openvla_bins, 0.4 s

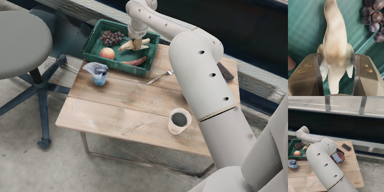R -50 -271 1167, -16 33 93, -41 -88 25, 63. Camera 859, 12 -56 -82

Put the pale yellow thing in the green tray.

128 132 133 128 128 127 143
